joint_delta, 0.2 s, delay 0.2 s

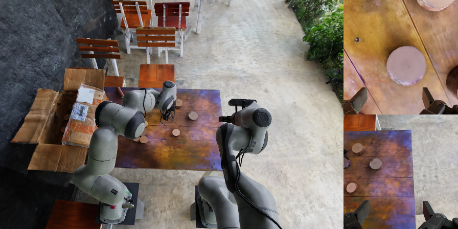R joints -6 -63 -6 -163 -1 126 -9, 350 -345 385, 46 -1 -89, 0 -100 1, 88. L joints -23 34 -5 -107 1 141 -93, 558 -9 47, -1 -2 -100, 91 -42 0, 88. Camera -149 -35 1277, 50 1 -86, 4 -100 1

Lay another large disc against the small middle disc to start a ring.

R500500500500500500500501 L485536512556514476477500
